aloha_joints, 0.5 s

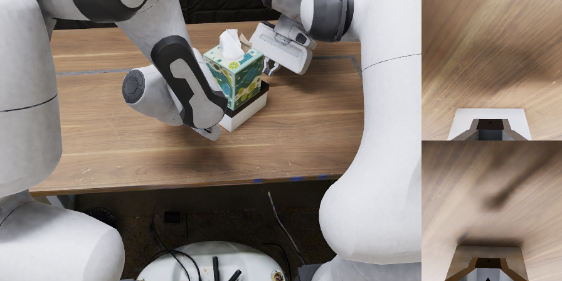R joints -1 54 -3 -76 29 101 77, 643 -205 64, -39 46 -80, -76 -66 -1, 0. L joints -19 26 -9 -130 -135 165 21, 461 17 61, 39 -47 -79, 76 64 0, 0. Camera -192 30 745, 64 -4 -76, -8 -100 -1
[-0.333, 0.453, -0.155, -2.270, -2.356, 2.878, 0.374, 0.00, -0.016, 0.939, -0.060, -1.333, 0.503, 1.762, 1.350, 0.00]

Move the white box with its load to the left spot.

[-0.351, 0.478, -0.136, -2.254, -2.382, 2.867, 0.404, 0.00, -0.016, 0.972, -0.059, -1.289, 0.511, 1.730, 1.371, 0.00]
